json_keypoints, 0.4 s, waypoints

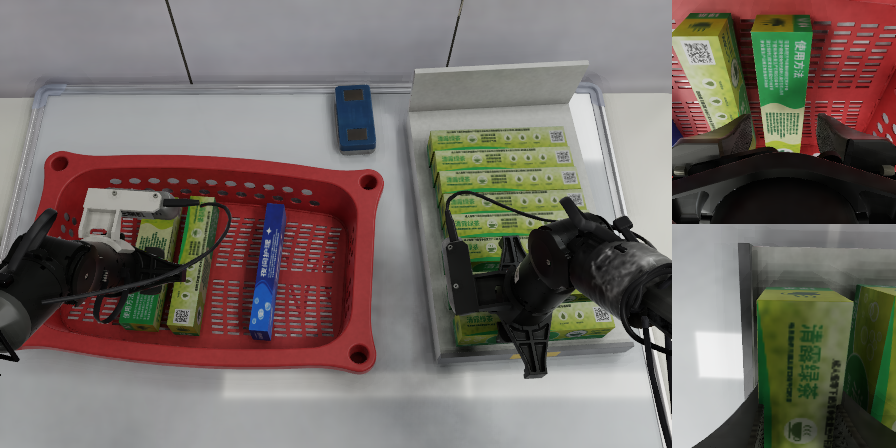R 241 -211 79, -2 6 -100, 100 3 -2, 26. L 326 245 89, 37 -4 -93, 11 99 0, 54. Camera 7 0 868, 43 -1 -90, -3 -100 0
{"right": {"points": [243.2, -218.0, 199.1, 217.7, -211.3, 79.7, 264.2, -209.9, 79.0]}, "left": {"points": [282.1, 250.0, 199.9, 330.5, 281.2, 88.4, 322.5, 208.1, 88.7]}}

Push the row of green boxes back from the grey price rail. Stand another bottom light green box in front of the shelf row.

{"right": {"points": [241.5, -218.8, 193.0, 207.6, -212.2, 73.5, 272.5, -210.3, 72.9]}, "left": {"points": [282.1, 249.1, 199.9, 331.2, 280.9, 88.8, 322.7, 207.9, 88.5]}}
